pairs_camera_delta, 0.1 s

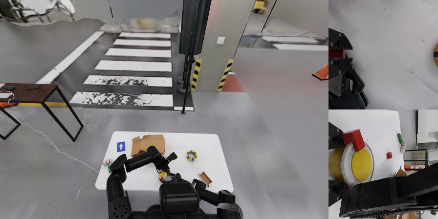R -23 589 1215, -86 -9 50, 44 -64 64, 58. L 30 527 1200, 22 56 80, 56 60 -58, 18. Camera 1299, 2 -70 -71

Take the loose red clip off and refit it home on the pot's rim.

R: position x=+4 y=-3 z=+4 rotation rx=+0.3 ry=+0.7 rz=+0.1 grip=-13 | L: position x=-4 y=+3 z=-2 rotation rx=-0.1 ry=-0.1 rz=-0.1 grip=-14
